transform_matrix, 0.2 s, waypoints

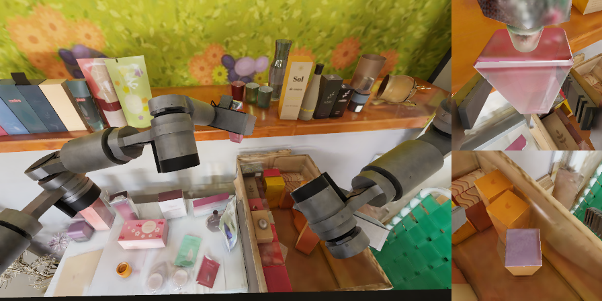R 441 -293 257, 61 -43 -66, -57 -82 1, 92. L 615 -32 415, 75 -35 -57, -43 -90 0, 46. Base. Head 0 41. Camera 143 -1 724, 75 -1 -67, -2 -100 0
right matrix: 0.551 -0.566 0.613 0.441 -0.371 -0.825 -0.427 -0.293 0.747 0.008 -0.665 0.257; gripper: 0.092
left matrix: 0.511 -0.428 0.745 0.615 -0.247 -0.904 -0.350 -0.032 0.823 -0.005 -0.568 0.415; gripper: 0.046
base: 0.000 0.000 0.000
head: 0.000 0.719

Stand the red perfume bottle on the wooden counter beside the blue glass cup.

right matrix: 0.552 -0.566 0.613 0.441 -0.371 -0.825 -0.427 -0.293 0.747 0.009 -0.665 0.257
left matrix: 0.497 -0.482 0.722 0.630 -0.273 -0.876 -0.398 -0.063 0.824 0.001 -0.566 0.441; gripper: 0.003
head: 0.000 0.717
